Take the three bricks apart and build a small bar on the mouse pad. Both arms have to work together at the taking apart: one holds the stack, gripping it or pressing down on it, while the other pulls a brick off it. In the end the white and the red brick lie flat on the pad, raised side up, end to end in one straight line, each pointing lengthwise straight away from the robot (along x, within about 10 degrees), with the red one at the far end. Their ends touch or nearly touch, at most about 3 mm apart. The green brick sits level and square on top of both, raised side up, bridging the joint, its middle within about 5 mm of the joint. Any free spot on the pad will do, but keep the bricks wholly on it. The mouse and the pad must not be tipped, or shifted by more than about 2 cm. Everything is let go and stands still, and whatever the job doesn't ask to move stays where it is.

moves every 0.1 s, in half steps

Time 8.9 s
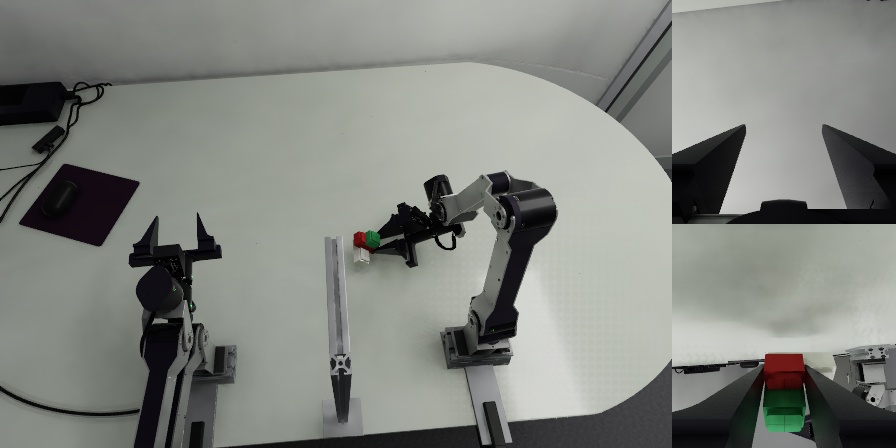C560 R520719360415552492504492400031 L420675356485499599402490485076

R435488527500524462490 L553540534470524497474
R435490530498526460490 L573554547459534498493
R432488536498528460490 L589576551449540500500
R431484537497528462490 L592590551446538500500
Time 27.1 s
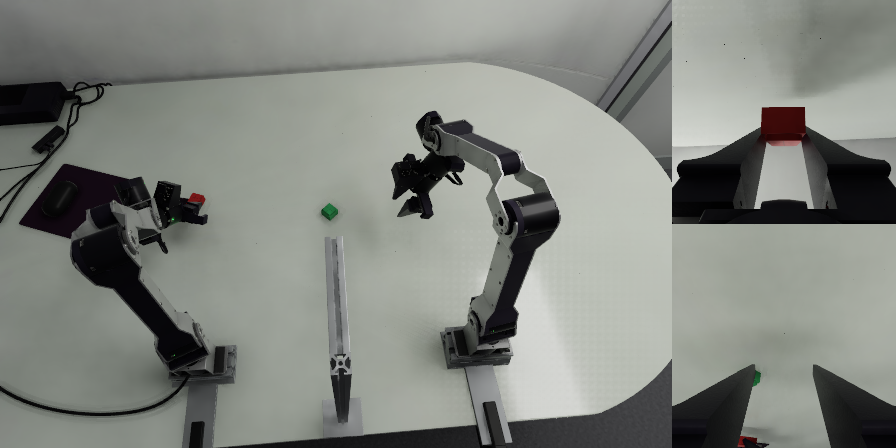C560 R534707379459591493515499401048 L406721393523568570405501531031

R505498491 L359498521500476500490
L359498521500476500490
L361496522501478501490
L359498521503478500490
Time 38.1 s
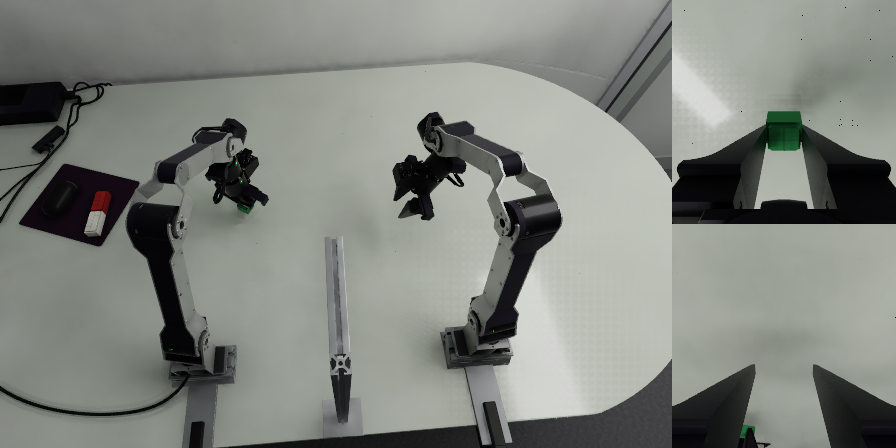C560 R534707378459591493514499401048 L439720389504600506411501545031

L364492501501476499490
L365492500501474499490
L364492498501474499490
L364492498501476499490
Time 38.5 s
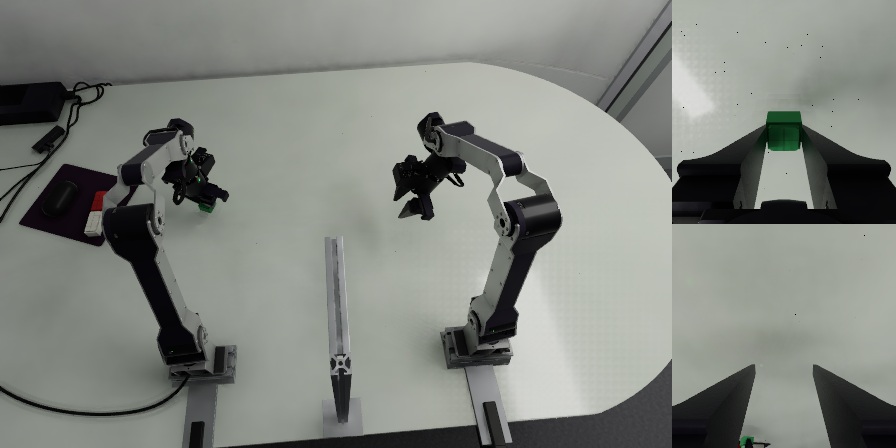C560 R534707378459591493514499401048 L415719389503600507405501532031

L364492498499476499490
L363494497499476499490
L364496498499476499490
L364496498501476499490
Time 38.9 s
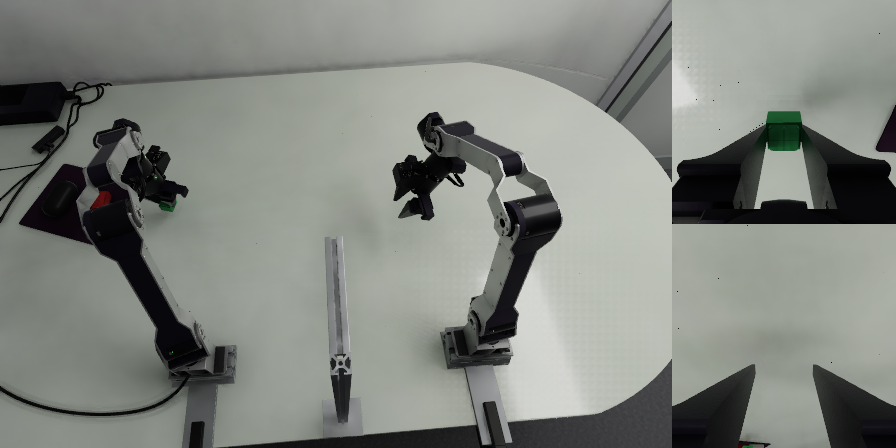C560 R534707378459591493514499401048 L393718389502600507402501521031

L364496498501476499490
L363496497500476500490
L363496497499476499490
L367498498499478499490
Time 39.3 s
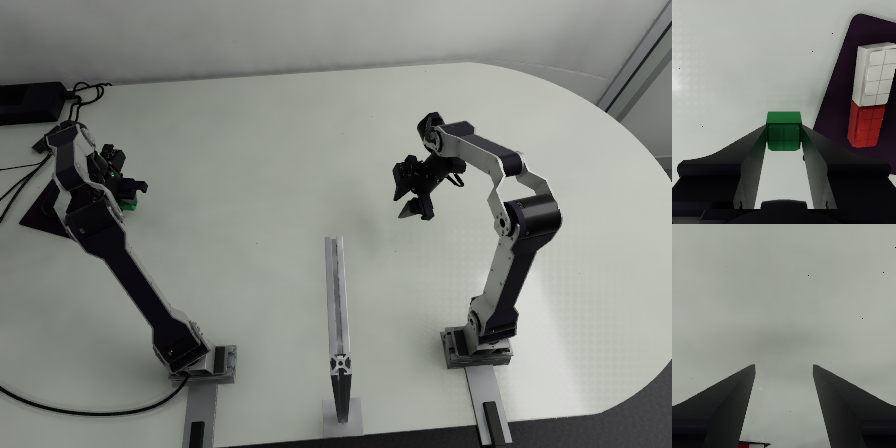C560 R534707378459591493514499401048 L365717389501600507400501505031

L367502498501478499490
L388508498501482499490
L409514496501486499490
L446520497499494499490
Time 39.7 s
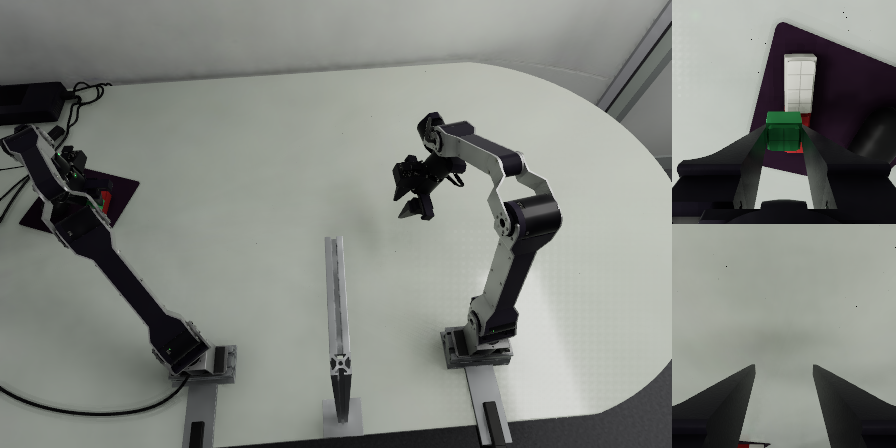C560 R534707378459591493514499401048 L347717389500600508400501495031

L472522499
L489520498
L496516499
L499510499
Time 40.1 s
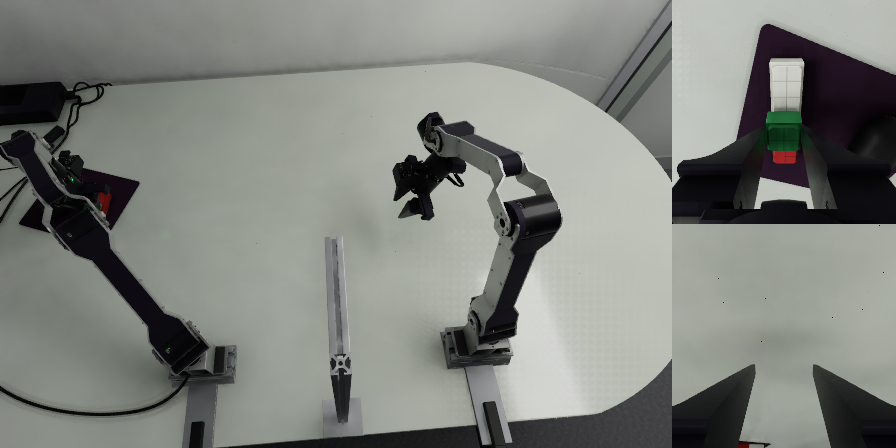C560 R534707378459591493514499401048 L343721389501600507400502494031

L500506500
hold
hold
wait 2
L500502500
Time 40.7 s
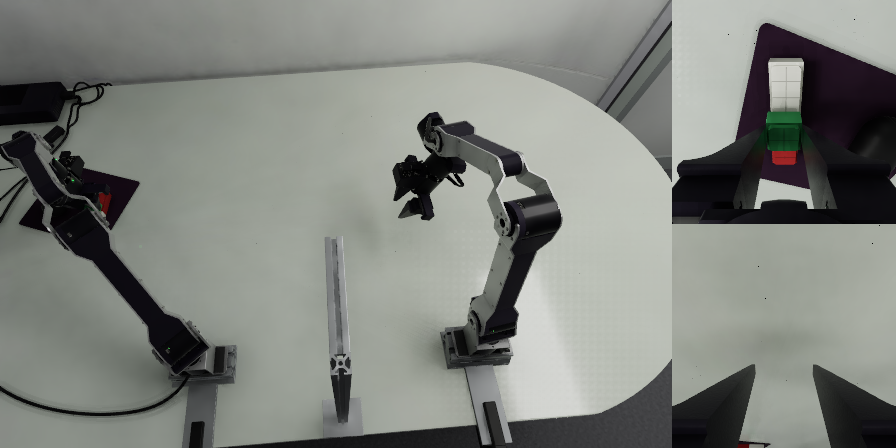C560 R534707378459591493514499401048 L343721389501600507400502494031

L500506500
L500510500
L500512500
L500514500
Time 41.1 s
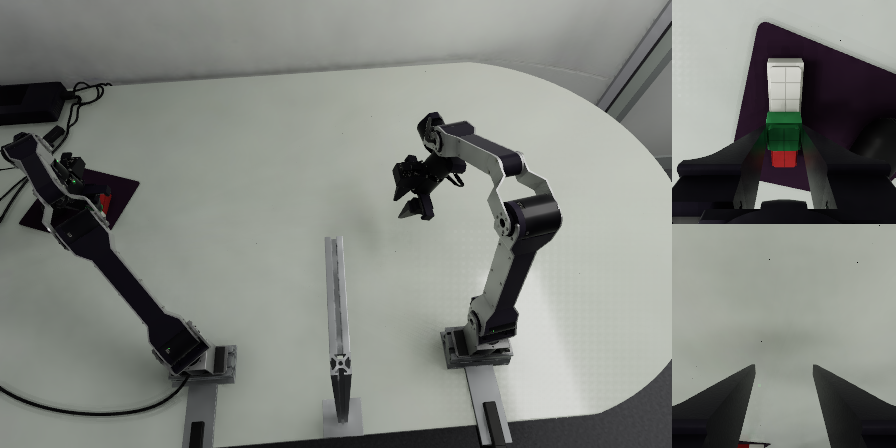C560 R534707378459591493514499401048 L343723389501600507400501494031

L503516500
L501516499
L501516499
L501516499
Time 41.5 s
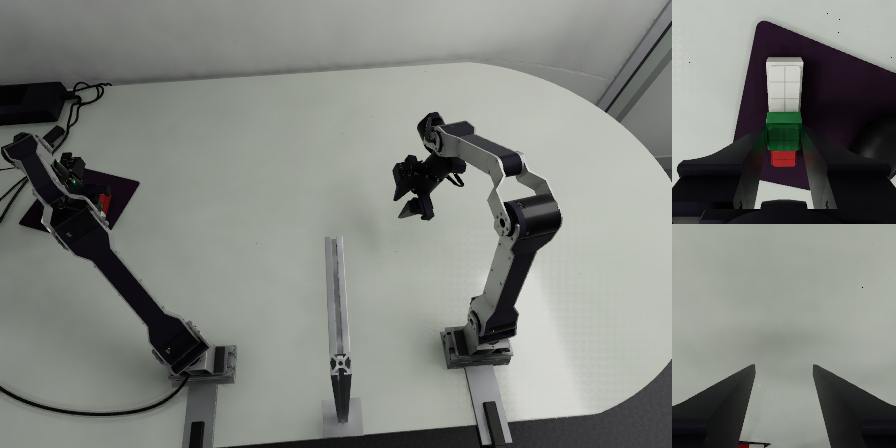C560 R534707378459591493514499401048 L343723389500600508400501494031

L503516497
L503516497
L501514499
L503516497
L503516497
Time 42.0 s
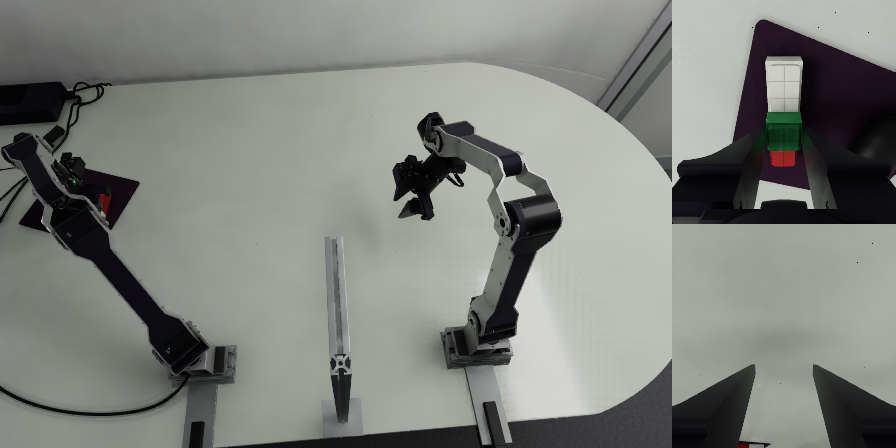C560 R534707378459591493514499401048 L343723389500600508400500494031

L503514497
L503514497
L501514499
L500516500
L499516501
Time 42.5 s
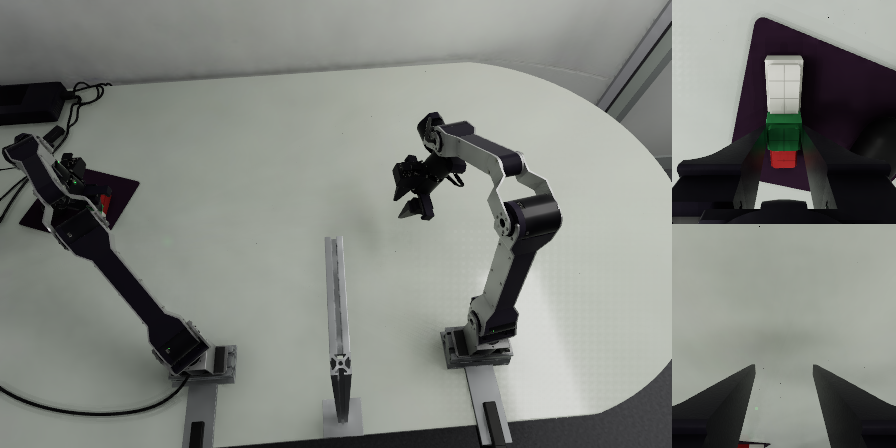C560 R534707378459591493514499401048 L343724390501600508400501494031

L497514503
L496512504
L495514506
L493516507
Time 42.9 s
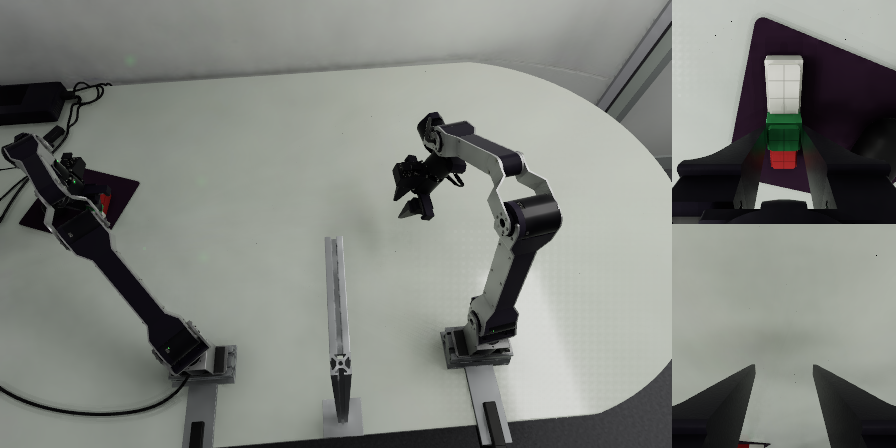C560 R534707378459591493514499401048 L343724390502600507400502494031

L492516509
L490516508
L490516508
L493516507
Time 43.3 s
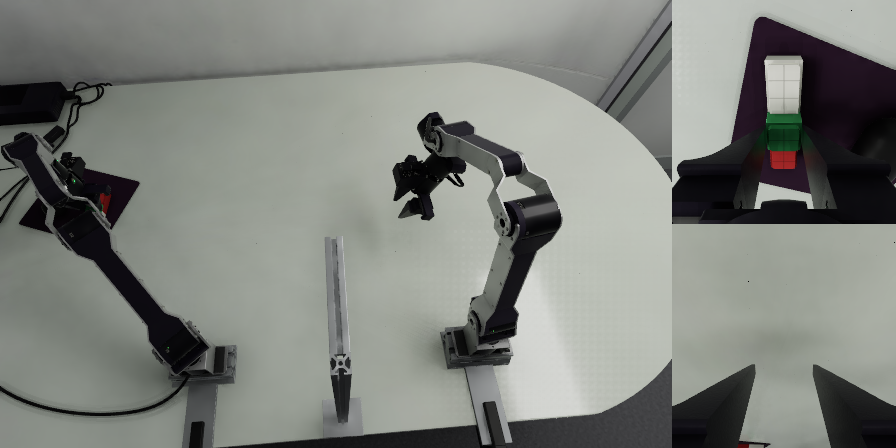C560 R534707378459591493514499401048 L342724390502600507400503494031

L493516507
L493516507
L492516506
L492516506
L493516507
L496520504
L499524501
L499526499
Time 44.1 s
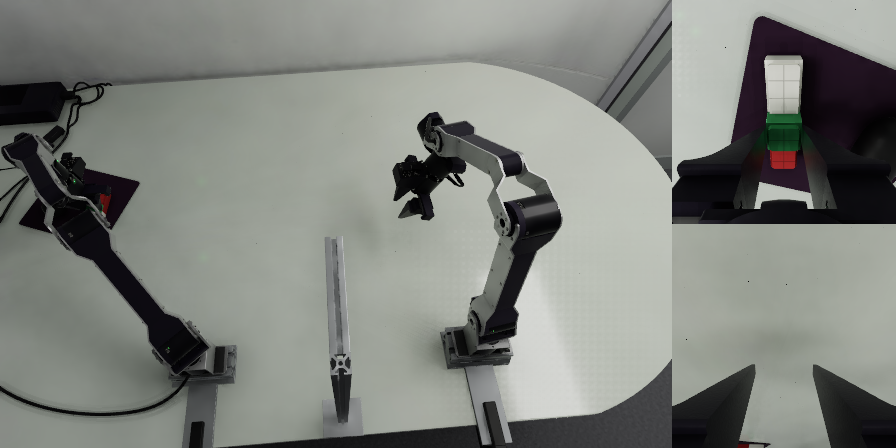C560 R534707378459591493514499401048 L343724390501600508400502494031

L501530496
L505532494
L505534494
L504534493
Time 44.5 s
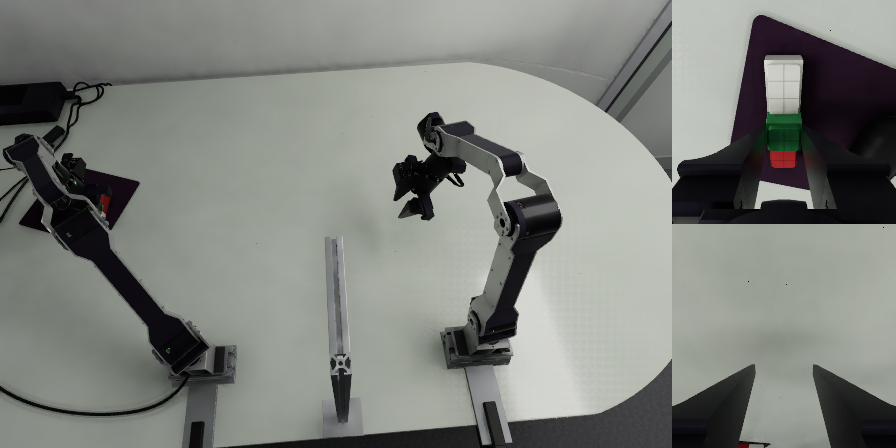C560 R534707378459591493514499401048 L343724390500600510400500494031

L504534493
L505534494
L505534494
L505532494
L504534493
L504534493
L504534493
L507536493494500495490
L508540491493500493490
L508544491491500492490
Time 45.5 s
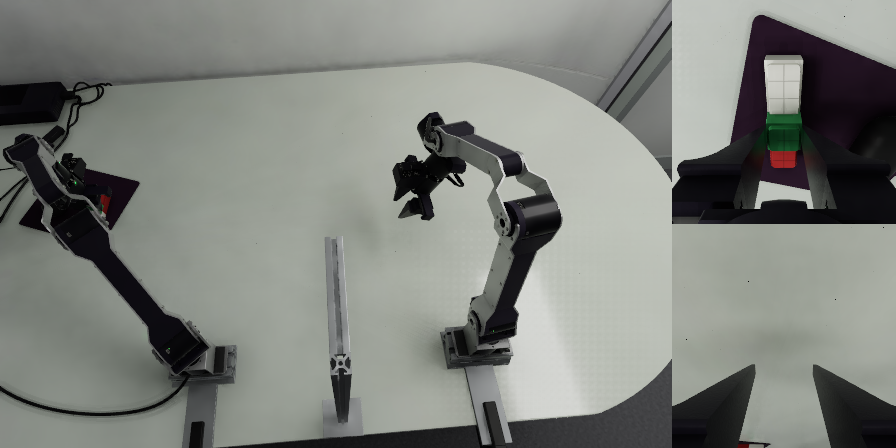C560 R534707378459591493514499401048 L343724390500600510400500494031

L509548490491500492490
L509548490491500492490
L508548491493500493490
L508548491493500493490
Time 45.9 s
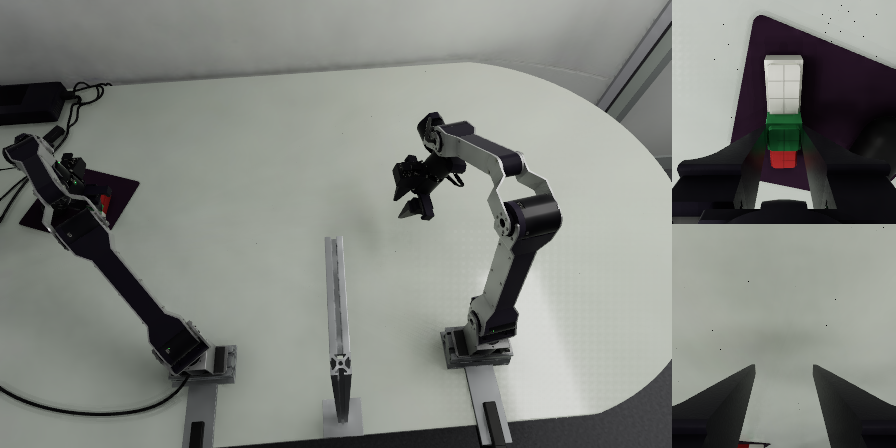C560 R534707378459591493514499401048 L343724390500600509400501494031

L508546491493500493490
L509546490493500493490
L508546491493500493490
L508546491493500493490
L509546490493500493490
L504522496496500496490
L500498500499500499490
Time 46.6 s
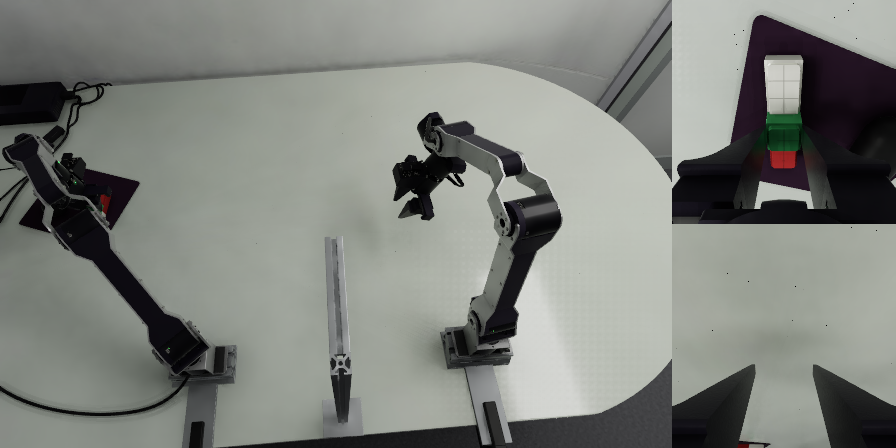C560 R534707378459591493514499401048 L343724390500600509400501494031

L500500500499500499514
L500502500499500499511
L500502500499500499509
L499494499
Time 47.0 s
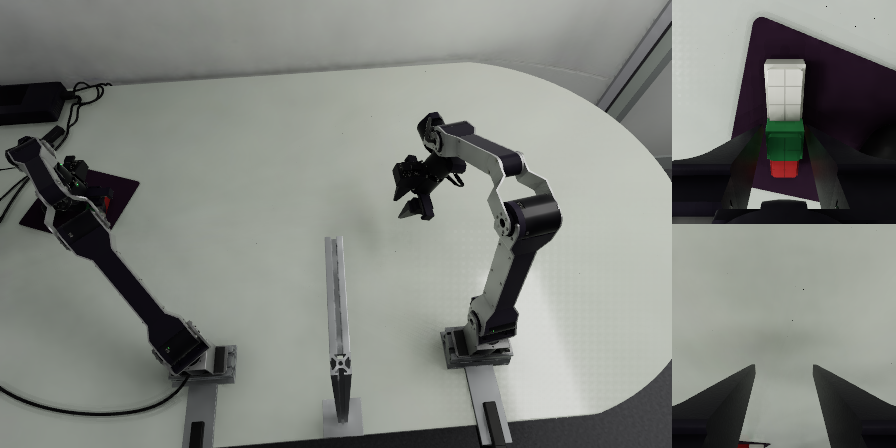C560 R534707378459591493514499401048 L343727390502600507400502494041

L499486501
L499484501
L499476501
L500472500
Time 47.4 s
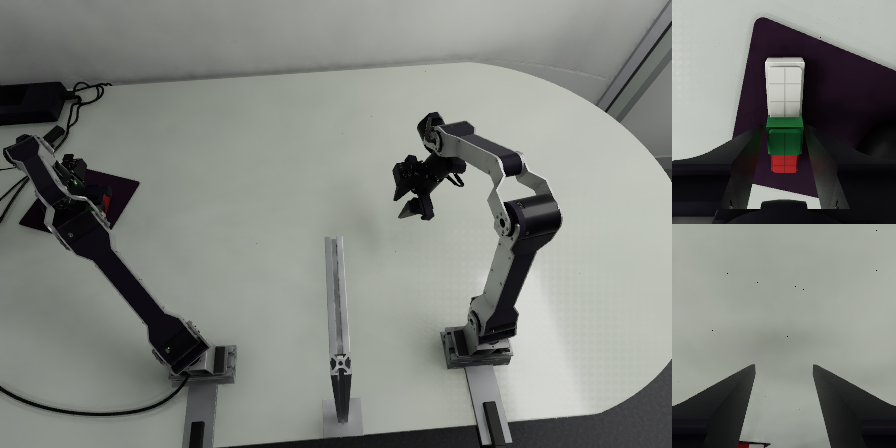C560 R534707378459591493514499401048 L343724390502600507400502495041

L499464501
L499456501
L496460496503496503500
L495468487504494501500
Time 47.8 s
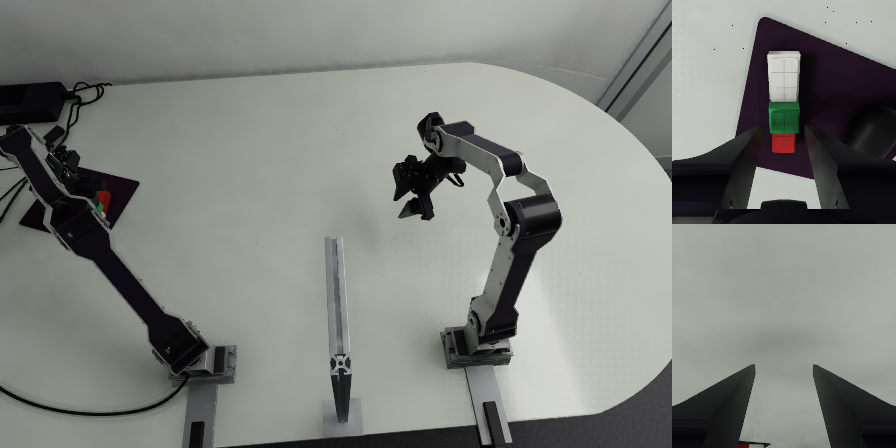C560 R534707378459591493514499401048 L343717389501600508400501494041

L490464461511480502500
L477454439519464506500
L469442415523454507500
L467438408527450509500
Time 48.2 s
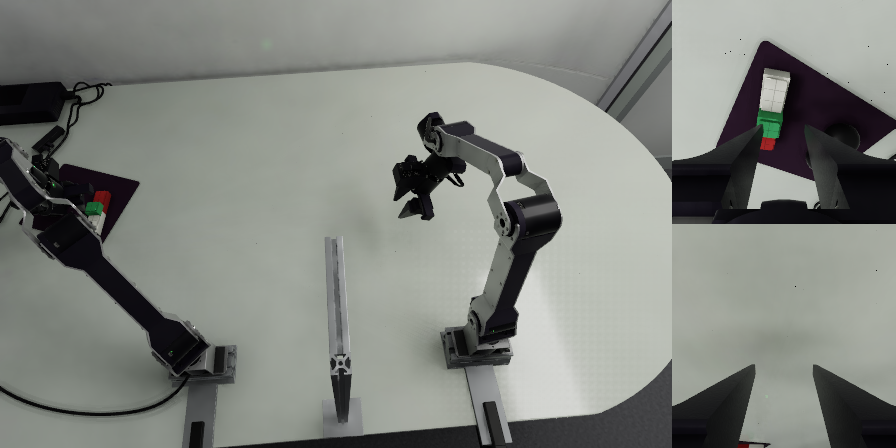C560 R534707378459591493514499401048 L339710379495598519404501471041

L476450425523460507500
L484464443517472505500
L491480471509486502500
L499494489
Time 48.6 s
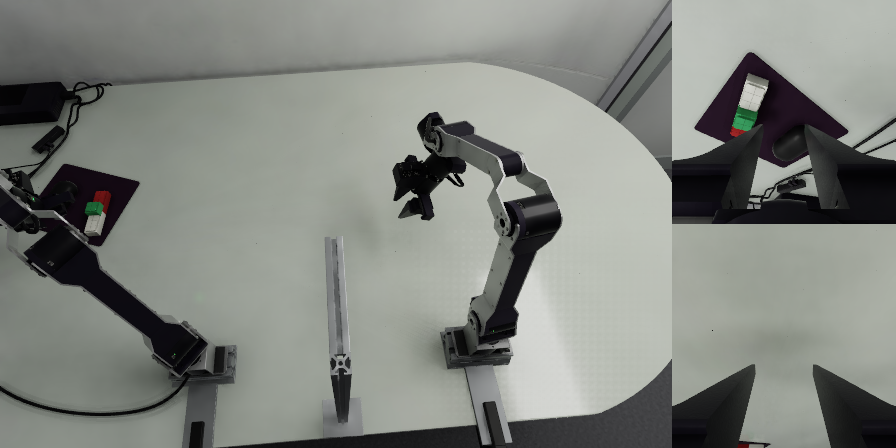C560 R534707378459591493514499401048 L335704369488596527410501456041

L500500497
L500502500
hold
hold
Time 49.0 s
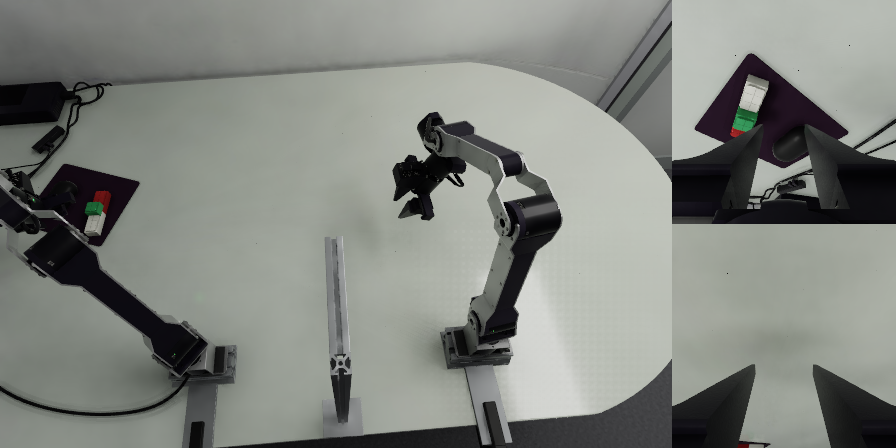C560 R534707378459591493514499401048 L335705369488596527411501455041

hold
hold
hold
hold
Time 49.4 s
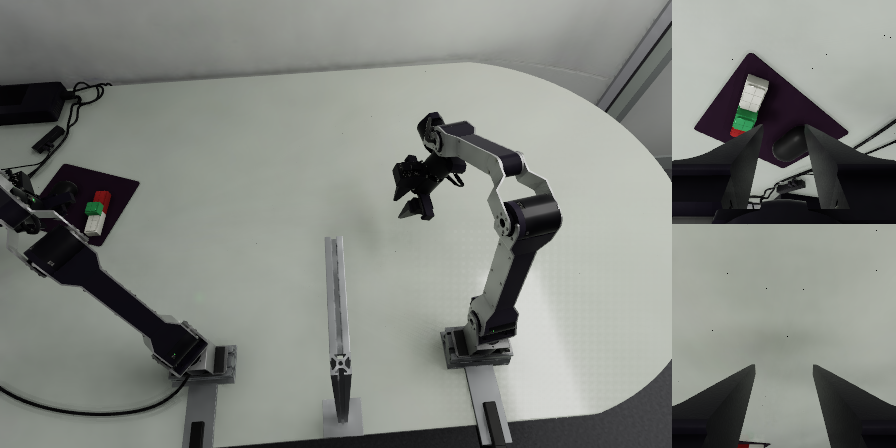C560 R534707378459591493514499401048 L335705369488596527411501455041

hold
hold
hold
hold
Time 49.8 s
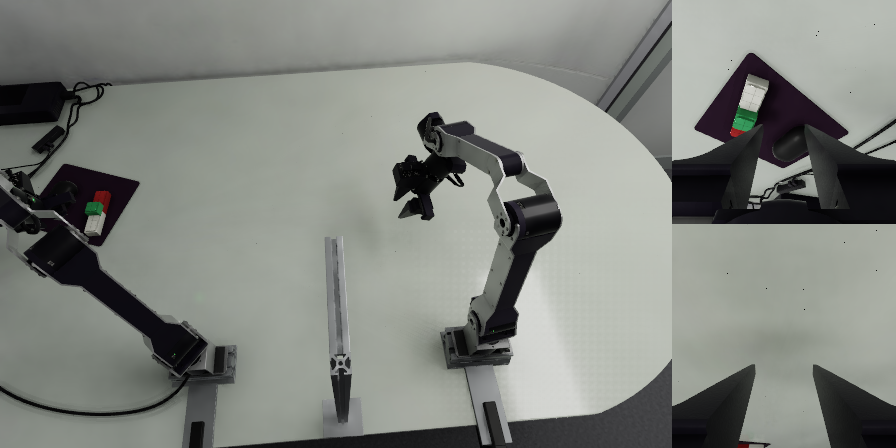C560 R534707378459591493514499401048 L335705369488596527411501455041

hold
hold
hold
hold
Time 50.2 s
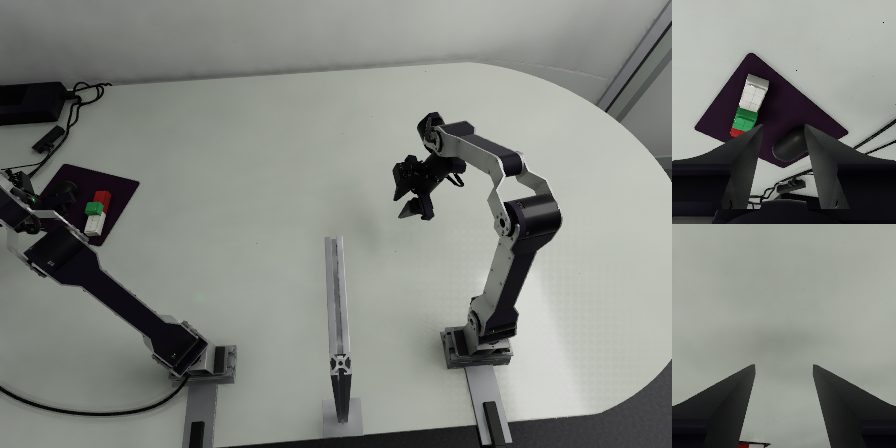C560 R534707378459591493514499401048 L335705369488596527411501455041

done
